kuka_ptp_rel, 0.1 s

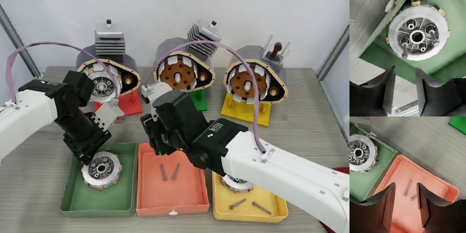R joints 47 101 81 -19 7 9, 340 44 170, 60 48 -64, 60 -80 -4, 32. L joints -12 102 81 -62 5 35, 325 244 101, 11 -12 -99, -72 -69 1, 31. Camera 4 0 709, 60 1 -80, 2 -100 0

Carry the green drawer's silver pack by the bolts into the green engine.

R: PTP_REL {A1 1.41, A2 0.85, A3 -1.72, A4 4.24, A5 0.22, A6 -0.44}
R: GRIP(31.9)
L: PTP_REL {A1 0.06, A2 0.21, A3 0.69, A4 -0.47, A5 -0.33, A6 -2.56}
L: GRIP(31.8)
